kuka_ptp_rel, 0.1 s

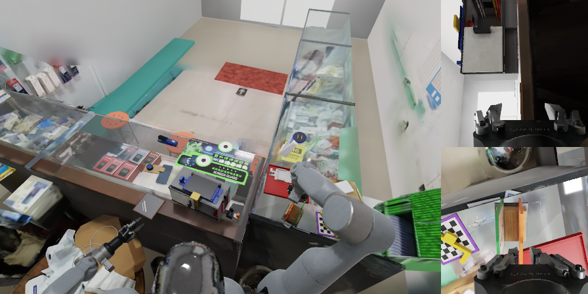R joints -84 -64 20 106 12 30 -32, 434 -443 163, 19 -15 -97, 62 79 0, 19. L joints 92 -16 -8 -87 48 -25 -51, 442 317 1, 70 -71 -2, 0 2 -100, 69. Camera -105 -49 1154, 67 -5 -74, -6 -100 1

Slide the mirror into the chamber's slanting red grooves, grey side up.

R: GRIP(20.0)
L: PTP_REL {A1 -0.28, A2 -0.06, A3 0.19, A4 0.17, A5 0.06, A6 -0.24, A7 -0.09}
L: GRIP(69.5)
